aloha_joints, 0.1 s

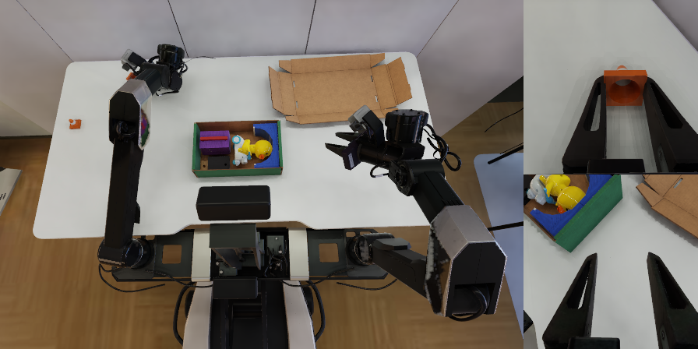R joints 3 75 -44 17 36 -22, 250 -220 170, 53 60 -60, 68 -72 -13, 41. L joints -11 155 -124 32 64 -61, 549 377 20, 36 84 -41, 92 -39 0, 29. Camera -48 -36 820, 31 0 -95, -1 -100 0
[-0.188, 2.703, -2.163, 0.556, 1.110, -1.058, 0.30, 0.049, 1.312, -0.776, 0.295, 0.634, -0.392, 0.42]

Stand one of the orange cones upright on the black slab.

[-0.201, 2.609, -2.084, 0.560, 1.072, -1.054, 0.01, 0.114, 1.359, -0.858, 0.347, 0.622, -0.282, 0.41]
